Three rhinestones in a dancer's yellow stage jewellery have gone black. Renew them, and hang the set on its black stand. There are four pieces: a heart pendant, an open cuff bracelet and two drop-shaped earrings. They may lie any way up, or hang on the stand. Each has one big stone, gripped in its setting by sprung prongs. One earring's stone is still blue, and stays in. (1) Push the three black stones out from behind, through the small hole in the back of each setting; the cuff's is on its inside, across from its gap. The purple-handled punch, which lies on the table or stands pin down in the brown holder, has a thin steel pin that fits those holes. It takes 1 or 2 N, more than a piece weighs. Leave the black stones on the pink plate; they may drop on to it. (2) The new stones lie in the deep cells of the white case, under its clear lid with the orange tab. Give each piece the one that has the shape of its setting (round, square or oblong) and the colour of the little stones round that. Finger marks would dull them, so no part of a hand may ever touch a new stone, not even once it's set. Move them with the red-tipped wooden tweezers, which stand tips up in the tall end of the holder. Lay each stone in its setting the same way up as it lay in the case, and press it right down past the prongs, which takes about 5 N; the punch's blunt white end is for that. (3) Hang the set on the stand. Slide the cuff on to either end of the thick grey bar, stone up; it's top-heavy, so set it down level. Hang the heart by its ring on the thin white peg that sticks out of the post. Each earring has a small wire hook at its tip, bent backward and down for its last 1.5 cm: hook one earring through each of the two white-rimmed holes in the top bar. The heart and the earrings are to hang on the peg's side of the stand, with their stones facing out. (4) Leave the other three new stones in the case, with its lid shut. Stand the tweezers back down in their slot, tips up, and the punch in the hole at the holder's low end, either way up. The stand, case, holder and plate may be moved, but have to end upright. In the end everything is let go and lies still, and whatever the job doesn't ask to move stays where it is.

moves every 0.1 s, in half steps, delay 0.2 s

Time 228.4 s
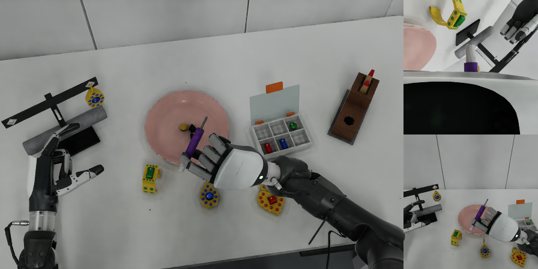C562 R492733360418542539443438446014e588740315 L443730363588489547452479585088e431756255

R455508501531500481490
R455510501529500480490
R473502504518500489490
R477500504518500491490
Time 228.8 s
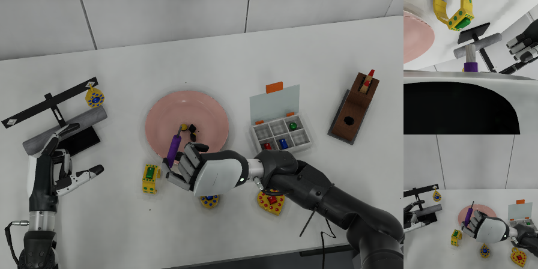C562 R483736359424545547436460434014e584737320 L443730363588489547452479585088e431756255

R477506504520500487490
R475506502518500487490
R483500503513500494490
R487500504511500496490
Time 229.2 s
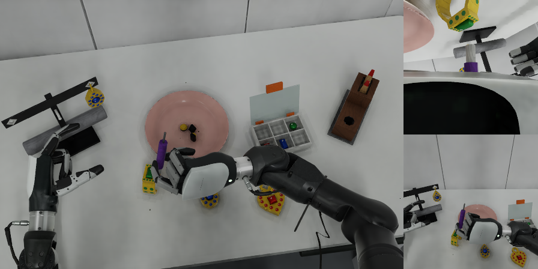C562 R479738360428545552434474430014e581734323 L443730363588489547452479585088e431756255

R487502504511502494490
R486502502511502494490
R486502502511500494490
R484500499513500494490
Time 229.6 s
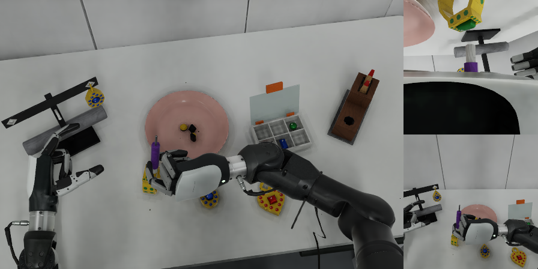C562 R476739360430545555432483429014e580732325 L443730363588489547452479585088e431756255

R488500502511500496490
R494496501
R498496502
R500498502
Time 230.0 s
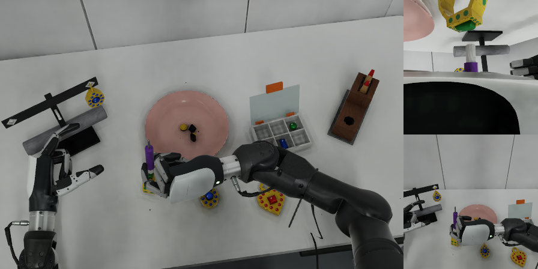C562 R474740360431545557433489427014e578731326 L443730363588489547452479585088e431756255

hold
hold
hold
hold
hold
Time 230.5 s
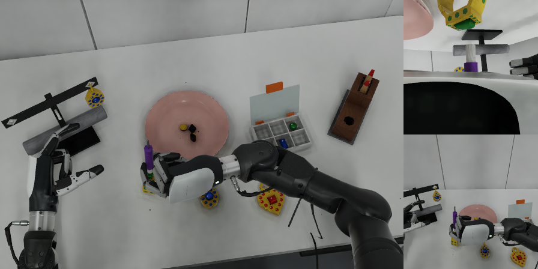C562 R474739360431544557433489427014e578731326 L443730363588489547452479585088e431756255

R496506501505500497490
R492512501507500495490
R490512502507500495490
R493506503
